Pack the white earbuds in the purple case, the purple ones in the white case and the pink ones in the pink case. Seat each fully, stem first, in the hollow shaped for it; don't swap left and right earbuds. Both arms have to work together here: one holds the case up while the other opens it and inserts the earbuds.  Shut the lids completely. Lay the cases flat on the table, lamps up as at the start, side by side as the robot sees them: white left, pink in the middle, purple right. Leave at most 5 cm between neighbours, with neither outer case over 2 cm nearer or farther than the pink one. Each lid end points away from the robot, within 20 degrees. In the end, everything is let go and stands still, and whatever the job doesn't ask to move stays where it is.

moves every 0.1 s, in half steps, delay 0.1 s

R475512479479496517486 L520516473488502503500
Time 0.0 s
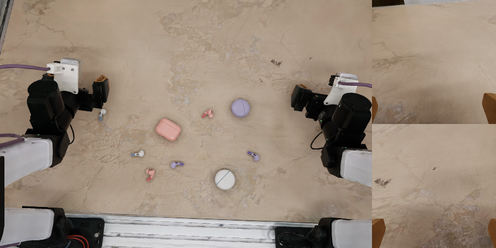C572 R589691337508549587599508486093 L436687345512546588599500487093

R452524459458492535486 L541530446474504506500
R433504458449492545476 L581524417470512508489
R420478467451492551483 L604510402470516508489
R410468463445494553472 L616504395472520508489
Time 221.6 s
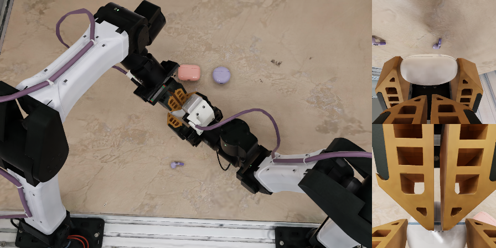C572 R496677320429520567566486574049 L499670315557573463564488576000

hold
L500506498500502498500
L502512498500502496500
L500516502
L498516506
L497516510
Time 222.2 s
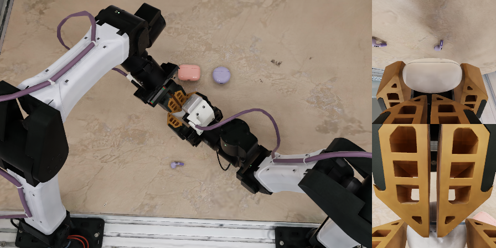C572 R496677320429520567566486574049 L499672314558573463564488576000

L493520510
L494518508
L494516508
L494514506
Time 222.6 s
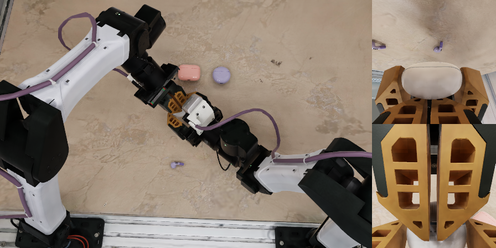C572 R496677320429520567566486574049 L499673314558573463565487575000

L494512504498502498500
L488510509
L485506513
L481506517
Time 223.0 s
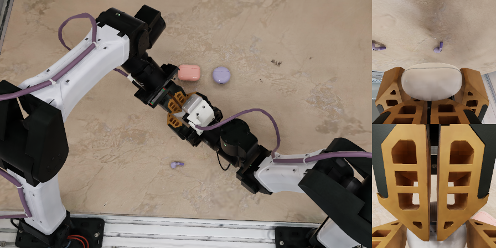C572 R496678320429520567566486574049 L499673314558573463565487575000

L479504517
L479506519
L481508517
L481514515494504500500
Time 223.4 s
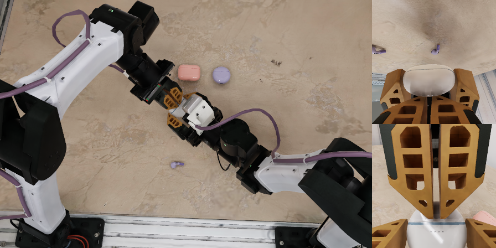C572 R496678320429521567566486574049 L497672317559573465564483575000

L483524513490504503500
L483530511488502503500
L485532511488502505500
L486528507488502505500
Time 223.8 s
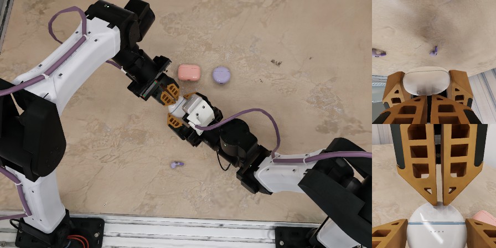C572 R496678320429521567566486574049 L495672319560572466564482574000

L488526505490502505500
R500496502 L490524505490500505500
R500496502 L490524505490500505500
R500496502 L490524505490500505500
R498496500 L490524505490500505500
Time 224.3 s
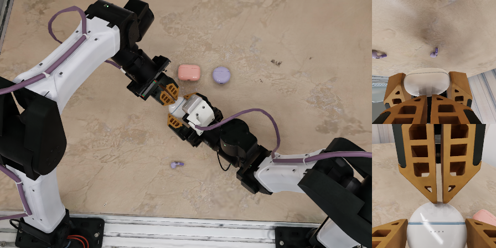C572 R496678320429522567566486574049 L495673320560572465565482574000

R498494500 L490522503490502503500
R498490502 L494514500492502502500
R498488502 L498506496
R498486502 L500500494
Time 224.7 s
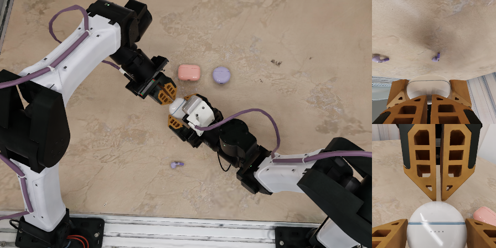C572 R496680320429523567566486574049 L494676321559572463564486575000

R498486502 L500500494
R498486502 L500500494
R498486502 L500500496
R498486502
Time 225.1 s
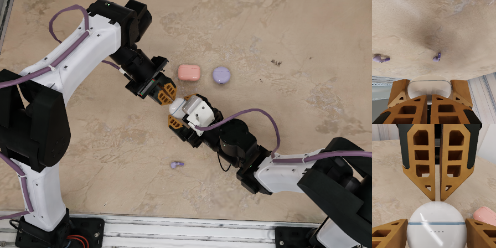C572 R496680320429523567566486574049 L494676321559572462565486575000

R498486502
R498488502
R498488502
R498488502
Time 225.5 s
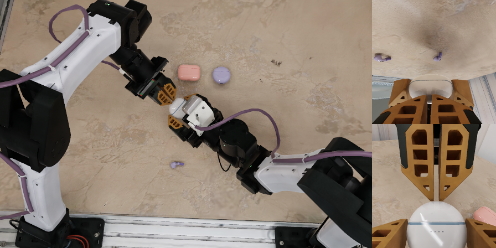C572 R496680320429523567566486574049 L494676320559572462565487575000

R498488502
R498488502
R498488502
R498488502
R498490502
R498490502
R498490502
R498490502 L492492500
R498490502 L484484501498500502500
R498492500 L484474501
R498496500 L488470501
R500506500 L496466494500498502500
